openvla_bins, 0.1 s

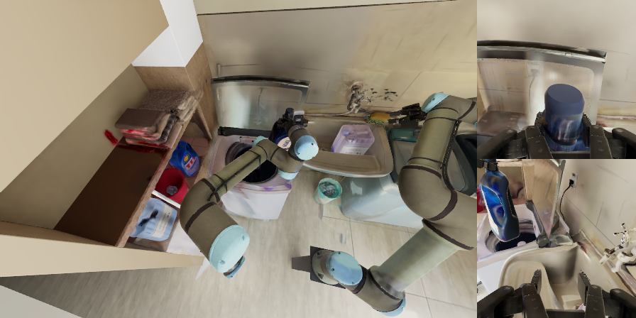R 772 -208 831, -66 -2 75, 50 -76 42, 49. L 252 -209 829, 5 -58 81, 100 -3 -8, 46. Camera 1073, -10 -53 -84

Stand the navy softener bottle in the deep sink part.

128 128 128 128 128 128 145 153 127 126 127 134 138 16
